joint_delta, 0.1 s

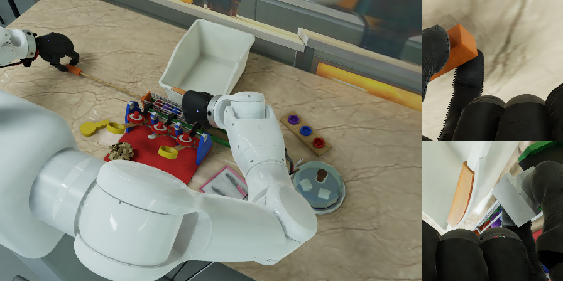R joints -53 -56 32 -76 -125 -30 -38, 494 -54 73, 39 8 -92, -12 -98 -14, 13, tips -22 -131 192, -16 -157 186, -18 -125 116, -7 -127 104, 11 -118 94. L joints 66 -45 -66 -47 69 -37 9, 515 440 21, -1 -32 -95, 100 -2 0, 15, tips -7 143 202, -6 160 188, -20 130 109, -8 128 98, 9 125 91. Camera -151 -400 964, 52 26 -81, 44 -90 0

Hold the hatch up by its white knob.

R499500500499500500502487t500500500i500500500 L502500498499499501498485t500500500i500500500
